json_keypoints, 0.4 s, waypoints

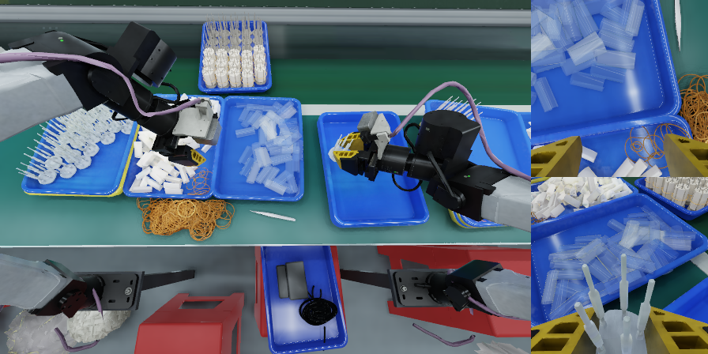R 300 -171 137, 45 78 -43, 86 -51 -1, 28. L 295 137 161, -4 -52 -86, -98 20 -8, 55. Camera 58 10 576, 37 -1 -93, -1 -100 1
{"right": {"points": [245.1, -264.6, 188.4, 278.7, -158.6, 137.2, 320.3, -183.1, 136.6]}, "left": {"points": [299.2, 198.9, 263.6, 258.1, 144.4, 157.9, 331.8, 129.7, 163.7]}}

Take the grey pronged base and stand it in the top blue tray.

{"right": {"points": [232.8, -298.5, 171.9, 307.9, -216.2, 122.2, 333.8, -251.6, 122.0]}, "left": {"points": [307.3, 210.3, 241.4, 257.5, 194.7, 126.8, 327.2, 163.7, 126.1]}}
